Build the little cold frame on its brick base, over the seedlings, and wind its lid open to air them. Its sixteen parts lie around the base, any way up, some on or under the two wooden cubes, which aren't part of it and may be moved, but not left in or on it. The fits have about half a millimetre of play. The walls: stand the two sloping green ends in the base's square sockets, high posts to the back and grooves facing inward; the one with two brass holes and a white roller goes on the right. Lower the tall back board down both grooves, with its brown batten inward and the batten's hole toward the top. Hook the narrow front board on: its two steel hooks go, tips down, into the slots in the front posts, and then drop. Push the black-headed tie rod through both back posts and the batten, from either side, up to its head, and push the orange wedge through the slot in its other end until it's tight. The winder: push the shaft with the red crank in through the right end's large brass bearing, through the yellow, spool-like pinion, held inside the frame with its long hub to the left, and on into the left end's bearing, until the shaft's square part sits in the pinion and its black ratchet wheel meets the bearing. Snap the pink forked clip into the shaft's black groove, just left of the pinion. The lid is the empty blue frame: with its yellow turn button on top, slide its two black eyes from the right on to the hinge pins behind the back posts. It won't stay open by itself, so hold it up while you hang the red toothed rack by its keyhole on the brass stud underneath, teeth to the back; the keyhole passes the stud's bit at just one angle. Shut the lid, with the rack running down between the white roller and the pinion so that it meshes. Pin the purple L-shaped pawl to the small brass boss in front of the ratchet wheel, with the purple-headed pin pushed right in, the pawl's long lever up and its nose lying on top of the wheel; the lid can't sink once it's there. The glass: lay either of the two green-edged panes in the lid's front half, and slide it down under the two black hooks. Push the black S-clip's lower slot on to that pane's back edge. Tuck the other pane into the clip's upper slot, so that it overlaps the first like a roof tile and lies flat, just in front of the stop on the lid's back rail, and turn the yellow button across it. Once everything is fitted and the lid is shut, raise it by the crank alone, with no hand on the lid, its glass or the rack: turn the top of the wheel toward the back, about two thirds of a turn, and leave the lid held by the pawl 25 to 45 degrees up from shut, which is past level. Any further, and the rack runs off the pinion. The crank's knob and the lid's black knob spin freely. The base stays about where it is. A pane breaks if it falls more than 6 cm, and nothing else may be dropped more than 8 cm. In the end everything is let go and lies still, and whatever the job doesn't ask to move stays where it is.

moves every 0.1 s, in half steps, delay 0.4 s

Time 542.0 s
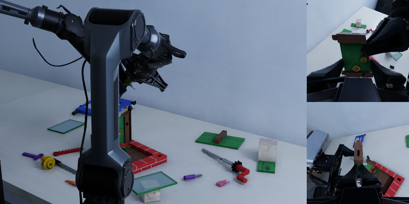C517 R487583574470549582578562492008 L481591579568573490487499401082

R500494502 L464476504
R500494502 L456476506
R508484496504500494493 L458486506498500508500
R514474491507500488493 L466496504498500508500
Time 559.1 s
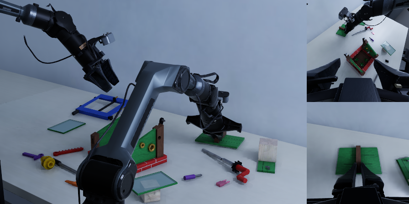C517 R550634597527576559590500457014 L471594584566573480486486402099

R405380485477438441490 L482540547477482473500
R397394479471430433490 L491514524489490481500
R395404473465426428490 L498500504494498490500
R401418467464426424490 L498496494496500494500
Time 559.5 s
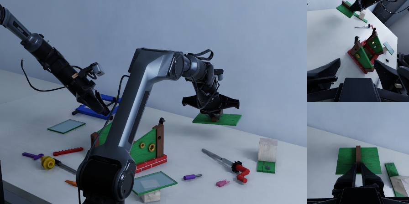C517 R546615597529573562594491467014 L463617595573559466491459409099

R408426464462426424490 L498496490
R416434462462428422490 L498496490
R422438460462430422490 L498496490
R428444459462432420490 L498498492
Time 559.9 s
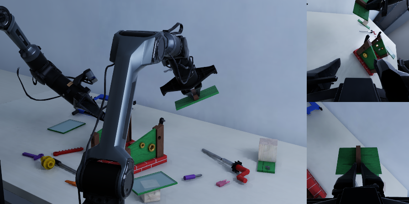C517 R528599595529572563590456509014 L461621600580551468494455411099

R434448457462434420490 L500498496
R438454457460434420490
R442460457458436420490
R448468459456438418490
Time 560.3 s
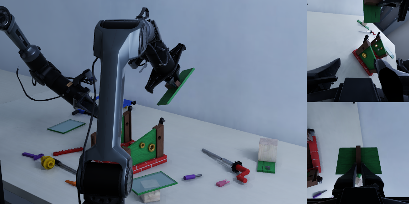C517 R513589590533573561553433552014 L461620599581549468493454412099

R452476460456440418490
R458494462454442420490
R462510466452446422490
R471530473453454432490
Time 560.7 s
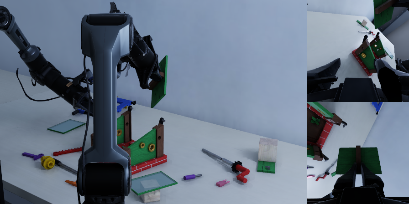C517 R500584584539571559498437577014 L461620599581549467493453412099

R479542477457464442490
R489548485466476458490
R496552490473486469490
R502536494485494481490
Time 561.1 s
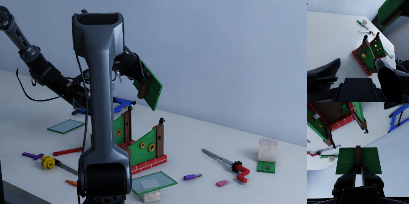C517 R491586578547568556450468580014 L461620599581549467493453412099

R506520496493498488490
R506506498496500490490
R504500500500500492490
R504498500500500494490
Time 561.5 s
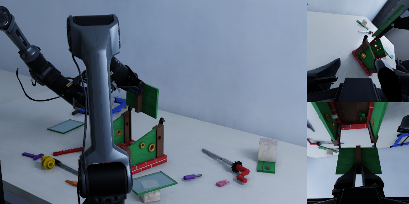C517 R488594576552567552434493575014 L461620599581549467493453412099

R502498500
R502496502
R502494502
R502496502
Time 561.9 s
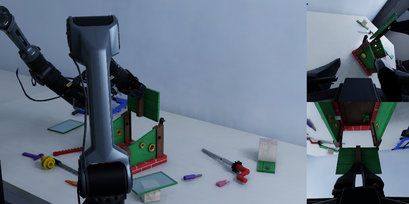C517 R489596575554567551433497574014 L461620599581549467493453412099

hold
hold
hold
R502496500
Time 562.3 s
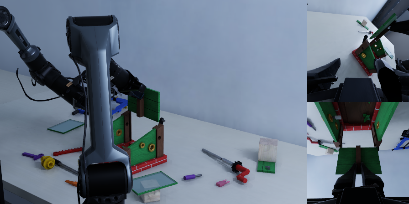C517 R489596575554567551433498574014 L461620599581549467493453412099

hold
hold
hold
hold
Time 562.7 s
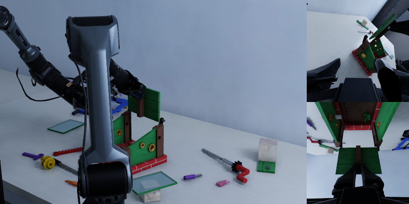C517 R489597575555566551433499574014 L461620599581549467493453412099

R498502498
R498506498
R498510498
R500512496498500498490
R500512496
R500510496
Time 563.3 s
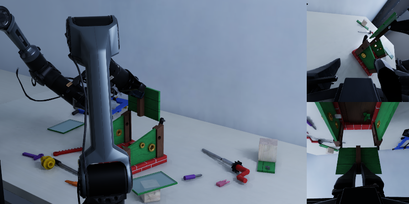C517 R489596575555566551433498574014 L461620599581549467493453412099

R500508494
R500508494
R500508494
R500506496
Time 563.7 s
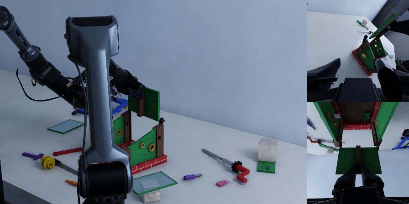C517 R489596576555565552433498574014 L461620599581549467493453412099

R500504498
hold
hold
R500502498
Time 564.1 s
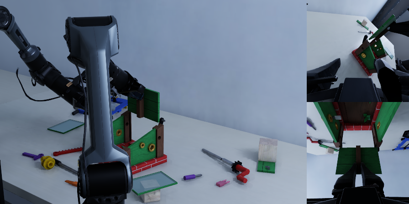C517 R489597575555566551433499574014 L461620599581549467493453412099

R500502496500502500490
hold
hold
hold
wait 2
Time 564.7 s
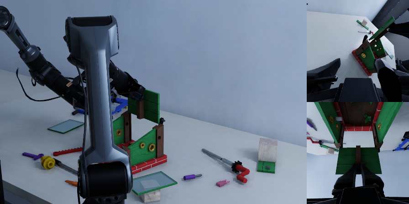C517 R489598575556566551433499575014 L461620599581549467493453412099

R498498502
R498502502
R498504502
R500506502
R500506502
R500508502
R502510502
R500508502
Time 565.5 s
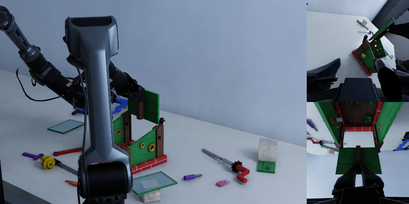C517 R488598575556566550434499575014 L461620599581549467493453412099

R500508502
R498508504
R498508504
R498508504
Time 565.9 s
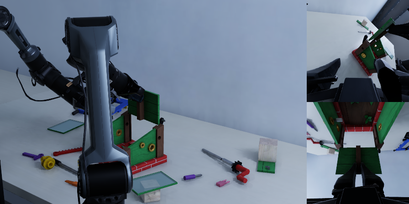C517 R489598574557565550434500575014 L461620599581549467493453412099

R498508504
R498506502
R500506502
R500506502
R500506502
R500504500
R500504500
R500504500
R500504500
R498504500
R498504500
R498504500
R498504500
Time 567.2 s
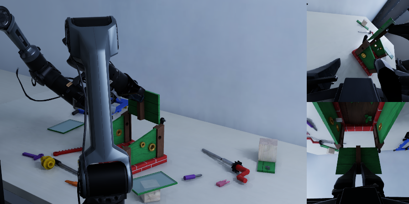C517 R489598575557565551434500575014 L461620599581549467493453412099

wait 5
R498498498
R498494498
R496490498
R496486498
R496482496
R496478496
R496476498
R496474498502502502490
R496472502
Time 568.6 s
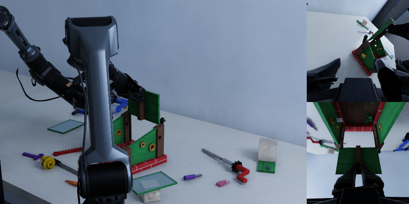C517 R489599575557565550433501574014 L461620599581549467493453412099

R498474504
R502474502
R510472500
R512474497
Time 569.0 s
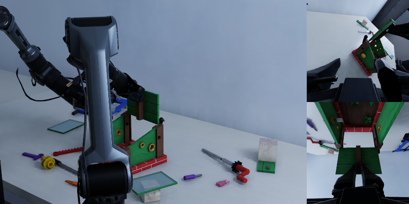C517 R488598575555566550433500574014 L461620599581549467493453412099

R516474493502504494490
R508476492502502496490
R502476492
R500480494
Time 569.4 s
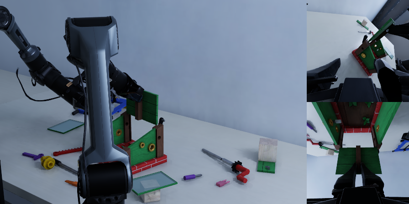C517 R488599575555567550433499575014 L461620599581549467493453412099

R500482494
R500484494
R502486494
R504490494
R506492494
R504494496
R506498496
R506500496
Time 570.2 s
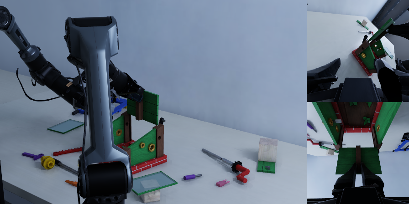C517 R488599575555567550434499575014 L461620599581549467493453412099

R506502496
R506502496
R504502496
R504502494
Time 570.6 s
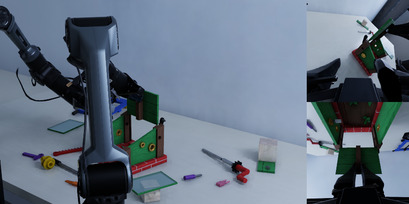C517 R488599575555566550433499574014 L461620599581549467493453412099

R504500494
R504502494
R504502494
R504502494
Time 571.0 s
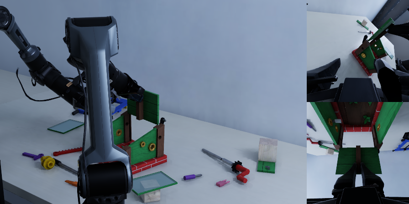C517 R488599575555566551433499574014 L461620599581549467493453412099

R504502494
R504508494
R504514494
R504522494
R504528494
R502532494
R500538492
R500536492
R502536492496504504490
R502536494496504504490
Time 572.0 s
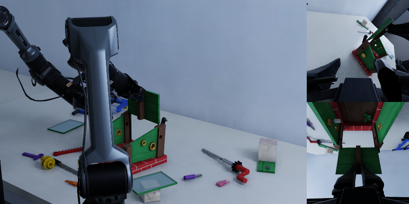C517 R489599576556564552432499574014 L461620599581549467493453412099

R502536494496504504490
R502534492496504504490
R502536492496504506490
R502536492496504506490
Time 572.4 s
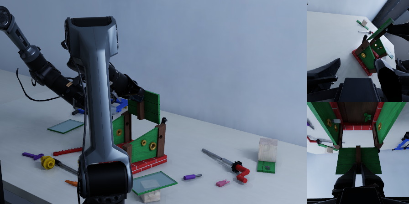C517 R489599576557563553432499574014 L461620599581549467493453412099

R502534494496504506490
R502534494496504506490
R502530492496504506490
R500528492496504506490
R500524492496504506490
R498520490496504506490
R498516490494504506490
R498512490496504506490
R499508488496506506490
R499504488498506506490
R499502488498508506490
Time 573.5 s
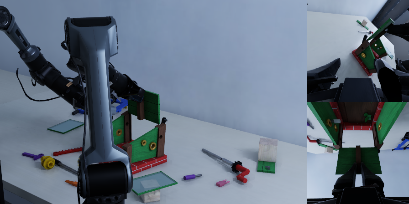C517 R488599576557563553432500573014 L461620599581549467493453412099

R499498486498508506490
R496496490498506506490
R496496492500506506490
R500496494500506504490
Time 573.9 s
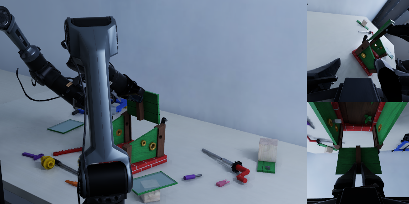C517 R488599575556564553431501572014 L461620599581549467493453412099

R506494494500506502490
R508496492500506502490
R510496490500506502490
R507498488500506502490
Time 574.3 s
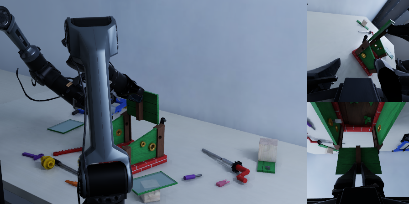C517 R488599575556565552432500573014 L461620599581549467493453412099

R503498488500506502490
R503504488
R500508490
R500516490
R502524492
R502530492
R502536492
R502536492
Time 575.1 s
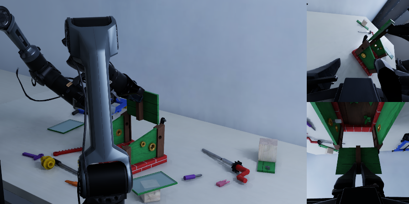C517 R488599575556565552432500573014 L461620599581549467493453412099

R500534490498504504490
R500534490496504504490
R500534490496504506490
R500534490496506506490
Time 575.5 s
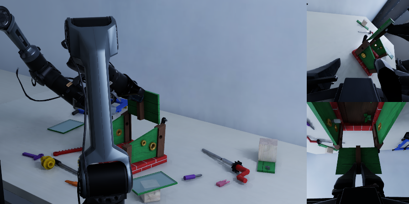C517 R488599576557563553432500573014 L461620599581549467493453412099

R500534490496506506490
R500534490496506506490
R500534490496506506490
R500530490496506506490
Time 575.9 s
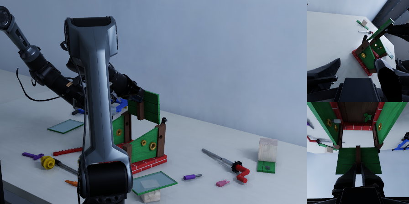C517 R488599576557563553432500573014 L461620599581549467493453412099

R498526490496504506490
R497522488496504506490
R497518488496506506490
R497516488496506506490
R497512486496506506490
R497506486496506506490
R497504484496506508490
R497502488498506508490
R494500490500506506490
R498500494500506506490
R502500496500506504490
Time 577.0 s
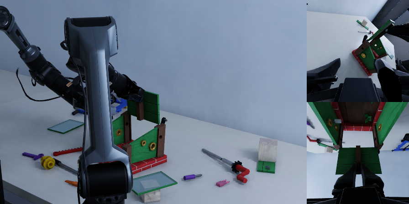C517 R488599575557563553431501573014 L461620599581549467493453412099

R506500492500506504490
R508500490498508502490
R509502486498508502490
R509504484498508502490
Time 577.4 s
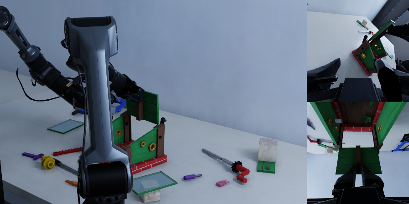C517 R488599575556564552431500573014 L461620599581549467493453412099

R503506486498506504490
R499506488498506504490
R501514488498506502490
R502522490500506502490
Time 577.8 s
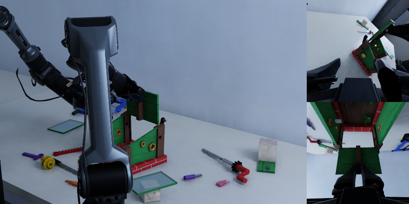C517 R488599575556565552432500573014 L461620599581549467493453412099

R502530490500506502490
R504536492500506504490
R502534492498506504490
R500534490496506504490
R500534490496506506490
R500534490496506506490
R500534490496506506490
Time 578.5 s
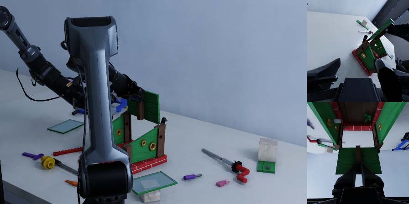C517 R488599575557563553432500573014 L461620599581549467493453412099

R500534490496506506490
R500534490496506506490
R500534490496506506490
R498530490496506506490
R500524490496506506490
R498520490496506506490
R498516490496506504490
R498510490496506504490
R498506490496506506490
R500502490498506506490
R500496490498506504490
R500494490500506504490
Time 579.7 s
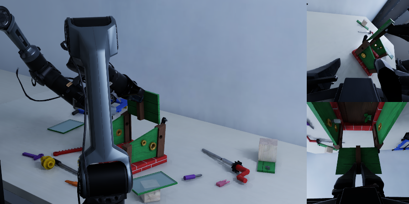C517 R488599575557563553432500573014 L461620599581549467493453412099

R500490490500506504490
R502490490500506504490
R502490490500506504490
R502490490500506502490
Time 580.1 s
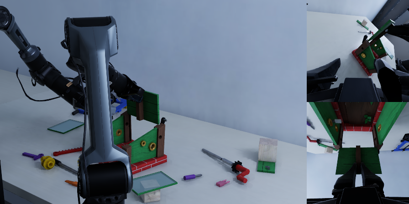C517 R488599575556564553431501573014 L461620599581549467493453412099

R502492490500506502490
R502490490
R500490492
R500492492
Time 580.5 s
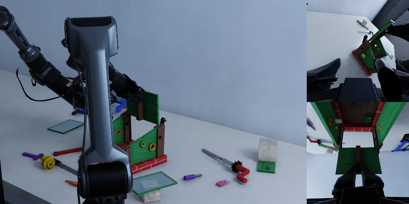C517 R488599575556565552432501573014 L461620599581549467493453412099

R500492492
R500492494
R502492494
R502494496
R502494498
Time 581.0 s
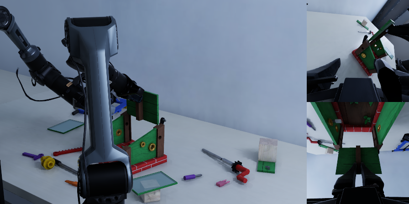C517 R488599575556565551432500573014 L461620599581549467493453412099

R500494498
R502504498
R504512498
R504520498
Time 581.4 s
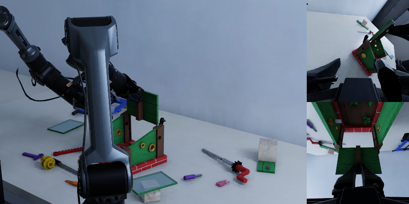C517 R488599575556566551433499574014 L461620599581549467493453412099

R504530498500502502490
R502536498
R504542500
R506542498
R506540498
R506540496
R504540496494502504490
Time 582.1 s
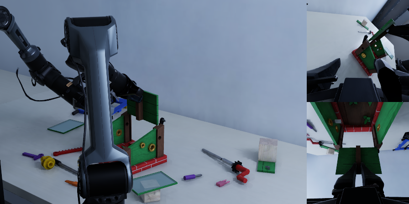C517 R488599574556565551434499575014 L461620599581549467493453412099

R504540496494502504490
R506540496494502504490
R506540496494502504490
R504540496494502504490
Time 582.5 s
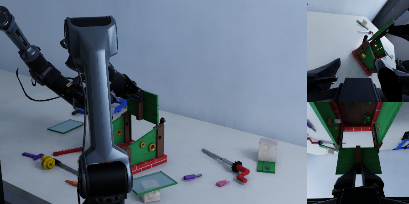C517 R488599575557564552434498575014 L461620599581549467493453412099

R504536496
R502530496494500502490
R502528494494500502490
R500524494494500502490
R498520494494500504490
R498516494496500504490
R498514496
R496512496
R494510500
R492510504
R500510504
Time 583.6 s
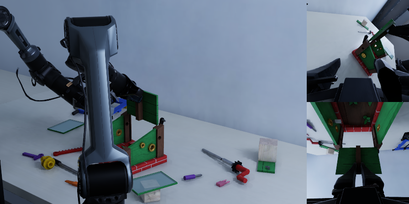C517 R488599574556564552433498574014 L461620599581549467493453412099

R506510504
R510510502
R510510500
R510512498498502500490
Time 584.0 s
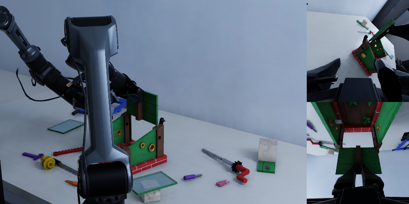C517 R488599574556565551434498575014 L461620599581549467493453412099

R508512494
R504512494
R498512496
R500520498
R502528500
R506536500
R506542502498500500490
R504542502
R504540500
